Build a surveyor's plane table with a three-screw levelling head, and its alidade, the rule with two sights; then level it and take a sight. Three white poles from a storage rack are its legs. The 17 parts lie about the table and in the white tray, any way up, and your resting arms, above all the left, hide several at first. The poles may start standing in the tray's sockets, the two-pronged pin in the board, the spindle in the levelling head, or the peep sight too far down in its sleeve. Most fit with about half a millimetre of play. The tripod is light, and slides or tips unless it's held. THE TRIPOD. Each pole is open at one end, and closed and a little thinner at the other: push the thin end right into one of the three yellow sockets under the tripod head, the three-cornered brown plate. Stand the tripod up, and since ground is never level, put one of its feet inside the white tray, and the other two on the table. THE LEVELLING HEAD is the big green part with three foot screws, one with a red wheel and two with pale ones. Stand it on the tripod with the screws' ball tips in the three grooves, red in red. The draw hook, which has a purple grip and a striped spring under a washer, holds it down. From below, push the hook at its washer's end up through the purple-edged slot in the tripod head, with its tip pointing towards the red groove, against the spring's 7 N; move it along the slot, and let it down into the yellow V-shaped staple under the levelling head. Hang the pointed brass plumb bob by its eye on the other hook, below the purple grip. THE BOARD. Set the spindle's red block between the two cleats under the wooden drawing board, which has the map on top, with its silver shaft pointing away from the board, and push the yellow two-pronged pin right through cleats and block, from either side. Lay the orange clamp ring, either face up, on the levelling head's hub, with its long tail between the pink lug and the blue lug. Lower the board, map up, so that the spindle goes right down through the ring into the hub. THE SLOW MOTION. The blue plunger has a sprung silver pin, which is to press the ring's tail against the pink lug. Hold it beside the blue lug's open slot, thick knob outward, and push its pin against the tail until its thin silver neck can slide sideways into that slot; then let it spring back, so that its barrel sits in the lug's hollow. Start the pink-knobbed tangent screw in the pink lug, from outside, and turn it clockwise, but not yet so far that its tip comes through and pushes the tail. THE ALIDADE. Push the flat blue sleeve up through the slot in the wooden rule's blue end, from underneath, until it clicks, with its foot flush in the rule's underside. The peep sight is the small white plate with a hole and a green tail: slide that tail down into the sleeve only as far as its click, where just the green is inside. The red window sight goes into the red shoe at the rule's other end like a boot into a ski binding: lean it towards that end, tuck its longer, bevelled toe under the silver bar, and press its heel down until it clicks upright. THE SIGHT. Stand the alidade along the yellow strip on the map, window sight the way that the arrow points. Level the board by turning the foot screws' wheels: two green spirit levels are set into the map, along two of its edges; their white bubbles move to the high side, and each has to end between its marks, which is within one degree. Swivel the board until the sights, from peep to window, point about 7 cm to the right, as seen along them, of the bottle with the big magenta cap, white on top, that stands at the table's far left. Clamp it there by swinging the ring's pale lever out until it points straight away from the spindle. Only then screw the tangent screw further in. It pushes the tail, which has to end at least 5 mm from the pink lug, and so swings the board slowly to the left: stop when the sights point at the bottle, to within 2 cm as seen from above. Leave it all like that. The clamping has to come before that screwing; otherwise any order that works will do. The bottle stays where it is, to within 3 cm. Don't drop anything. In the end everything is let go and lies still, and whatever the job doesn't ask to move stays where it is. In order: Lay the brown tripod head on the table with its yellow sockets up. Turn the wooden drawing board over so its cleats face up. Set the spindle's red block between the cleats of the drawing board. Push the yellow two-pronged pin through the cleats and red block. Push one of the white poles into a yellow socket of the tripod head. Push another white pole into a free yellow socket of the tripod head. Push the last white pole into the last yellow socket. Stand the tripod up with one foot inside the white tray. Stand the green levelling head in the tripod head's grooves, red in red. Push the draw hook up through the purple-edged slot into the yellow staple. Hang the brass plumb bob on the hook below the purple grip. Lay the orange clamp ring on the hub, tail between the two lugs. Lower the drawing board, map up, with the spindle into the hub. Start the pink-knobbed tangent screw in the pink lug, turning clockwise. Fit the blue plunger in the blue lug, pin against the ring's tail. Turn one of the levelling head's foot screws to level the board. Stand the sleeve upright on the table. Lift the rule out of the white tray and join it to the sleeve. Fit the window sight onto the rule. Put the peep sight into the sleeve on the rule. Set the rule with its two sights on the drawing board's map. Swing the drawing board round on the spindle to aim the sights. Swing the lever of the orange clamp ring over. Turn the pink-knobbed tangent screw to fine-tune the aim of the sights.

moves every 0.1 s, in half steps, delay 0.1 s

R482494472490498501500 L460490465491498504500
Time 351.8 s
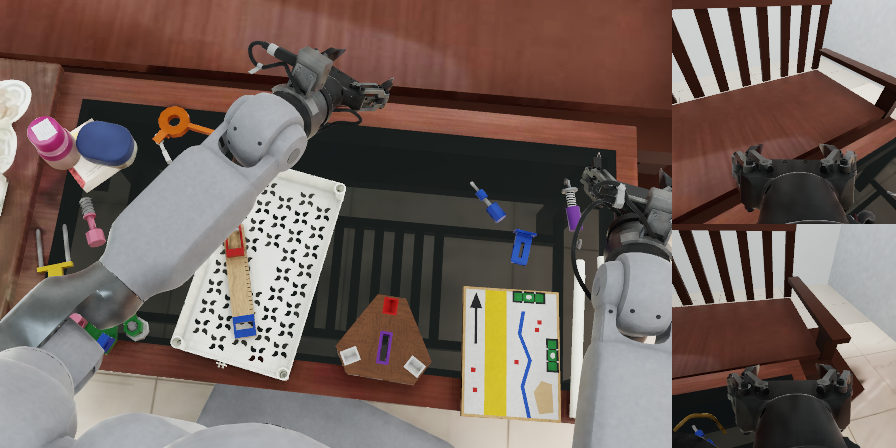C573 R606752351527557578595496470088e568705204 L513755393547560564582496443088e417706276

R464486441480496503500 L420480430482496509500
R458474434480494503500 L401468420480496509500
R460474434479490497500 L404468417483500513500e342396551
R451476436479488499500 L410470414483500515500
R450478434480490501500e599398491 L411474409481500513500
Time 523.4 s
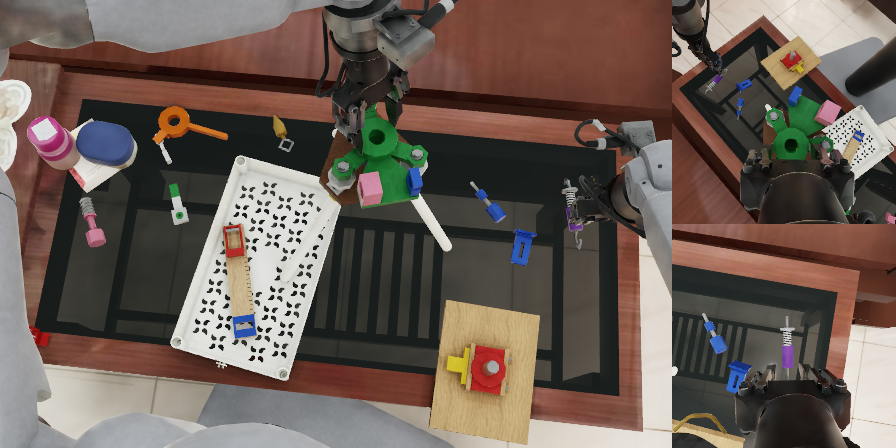C573 R597785338496599514600502509034e591652260 L513719345512597477425493434054e420629332

L496514501e507476502
L495510505
L497510505
L499510502
L498512500
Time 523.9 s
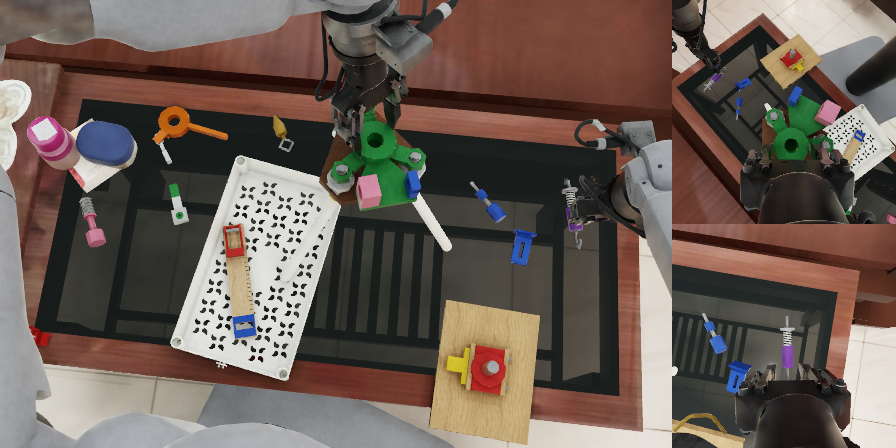C573 R597785338496599514600502509034e591652260 L513721345512597477425493434054e421626332

L498514500e506486500
L498512500e506484500
L500500500500500500490
hold
hold
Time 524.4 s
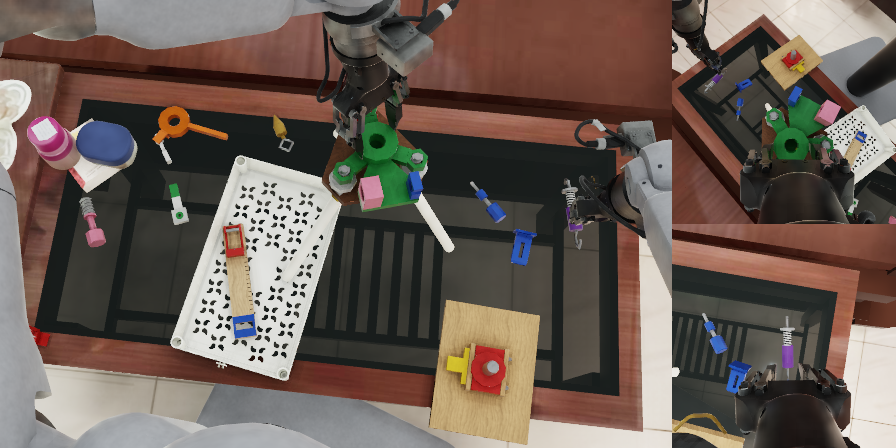C573 R597785338496599514600502509034e590652261 L513722345512596477425494434054e422625332

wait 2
R500512502500502498500
R501522504499502494500
R499526502
R499520504499502496500
R507510502e484496517
R502508501e484494519
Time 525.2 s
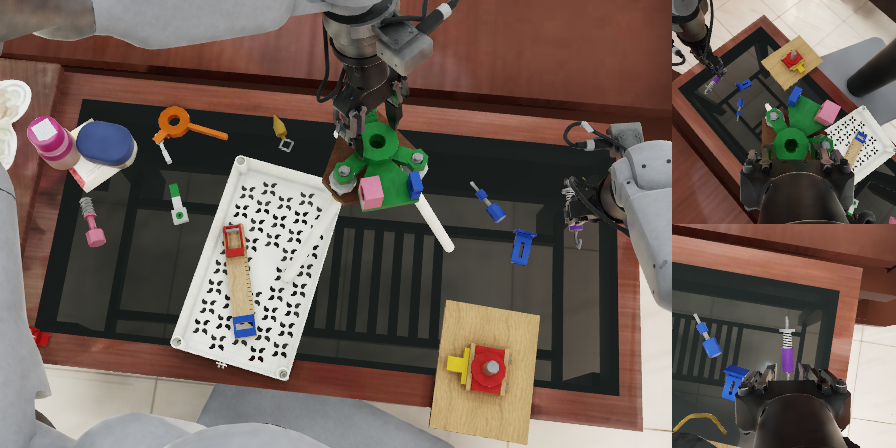C573 R597789339500599513600499508034e587655263 L513722345513596477425494434054e422625332

R509508502
R505512503
R502516500
R502512500
R502506500
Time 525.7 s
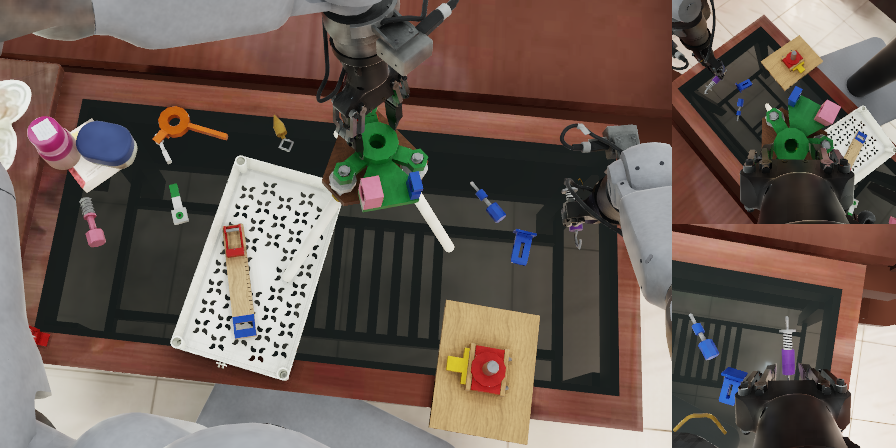C573 R597792339500599513600499508034e583657265 L513722345513596477425494434054e422625332

Re494496508
Re494496508
R504498501
R503498503
hold
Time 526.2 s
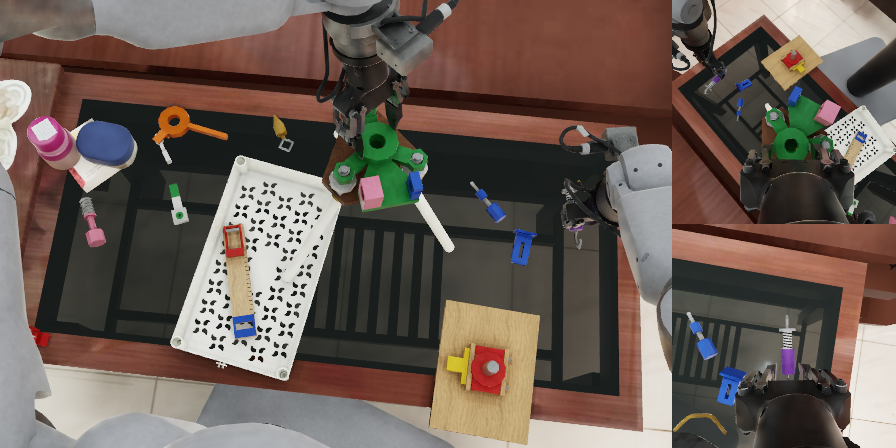C573 R597793339500599513600499508034e582657266 L513722345513596477425494434054e422625332

hold
hold
hold
R500500500500500500466
R500500500500500500466
R500500500500500500479
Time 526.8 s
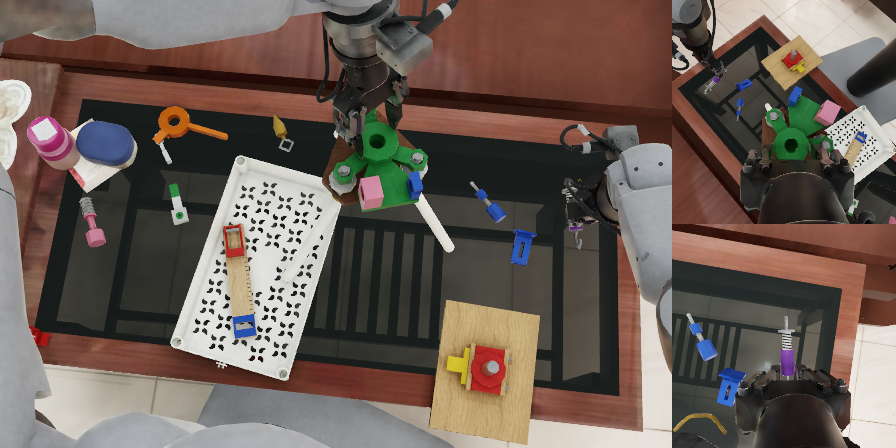C573 R597792340500599513600499508021e583656266 L513722345513596477425494434054e422625332

R500500500500500500481
R500500500500500500481
R500500500500500500481
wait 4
R503460497
R505420495502500500490
R521424460528498505490
R520454416551496512490
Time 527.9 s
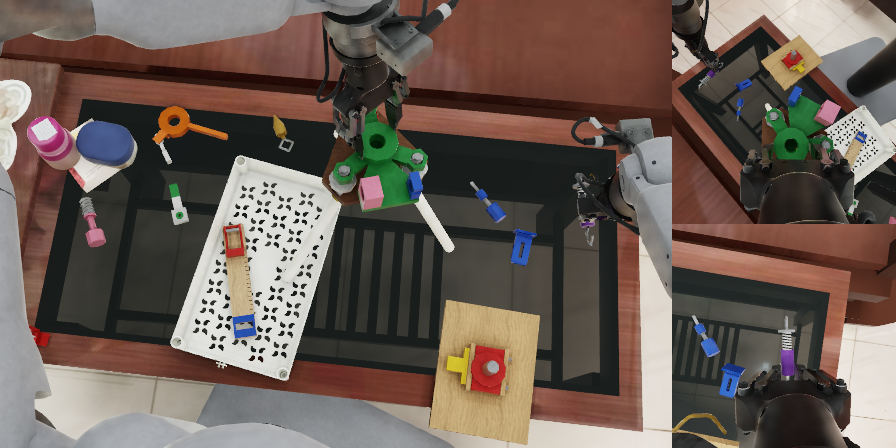C573 R600782340501598519600497508020e591648260 L513722345513596477425494434054e422625332

R478476384554496517490
R418470416560492518490
R378466436564492517490
R374470437562496517490
R359474451558496516490
